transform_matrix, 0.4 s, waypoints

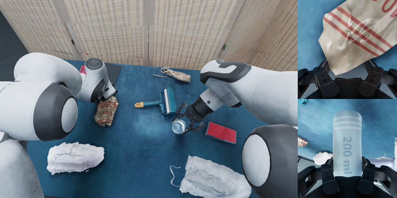R 423 -122 139, -47 63 -62, -68 -71 -20, 51. L 606 296 18, 12 13 -98, -76 65 0, 70. Camera 116 -18 853, 52 6 -85, 11 -99 0
right matrix: 0.567 -0.677 -0.468 0.423 -0.325 -0.707 0.628 -0.122 -0.756 -0.204 -0.622 0.139; gripper: 0.051
left matrix: -0.638 -0.762 0.116 0.606 -0.750 0.648 0.132 0.296 -0.176 -0.003 -0.984 0.018; gripper: 0.070

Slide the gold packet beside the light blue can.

right matrix: 0.384 -0.797 -0.467 0.401 -0.291 -0.585 0.757 -0.077 -0.876 -0.154 -0.456 0.138; gripper: 0.011
left matrix: -0.587 -0.809 0.045 0.540 -0.806 0.588 0.066 0.255 -0.080 0.003 -0.997 0.024
